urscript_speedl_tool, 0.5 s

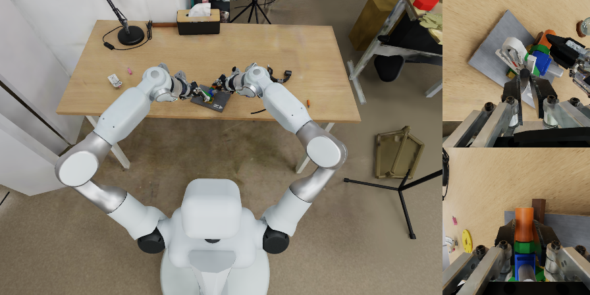R -23 831 776, -55 66 51, 63 73 -26, 20. L -85 805 704, 42 76 49, 80 -57 21, 10. Camera 877, 1 88 48, 100 -1 0

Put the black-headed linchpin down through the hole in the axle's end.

speedl(in_tool([-0.001, 0.000, 0.000, 0.00, 0.00, 0.00]), a=5) # right
rq_move(235) # right
speedl(in_tool([-0.007, 0.000, 0.008, 0.02, 0.00, 0.00]), a=5) # left
rq_move(255) # left
